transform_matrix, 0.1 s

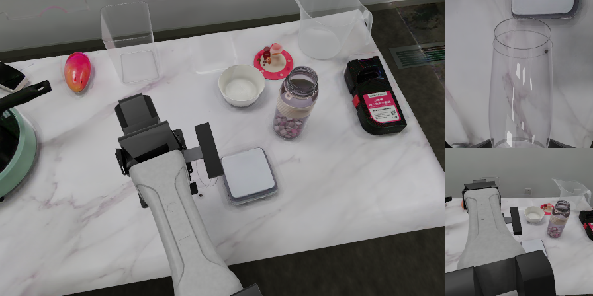R 297 3 148, 28 -9 -96, -94 20 -29, 66. Camera -7 -1 804, 39 -22 -89, -49 -87 0
matrix: -0.221 -0.936 0.275 0.297 -0.975 0.203 -0.094 0.003 0.032 -0.289 -0.957 0.148; gripper: 0.066

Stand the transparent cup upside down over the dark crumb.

matrix: -0.291 -0.873 0.393 0.289 -0.916 0.372 0.150 -0.004 -0.277 -0.316 -0.907 0.182; gripper: 0.026
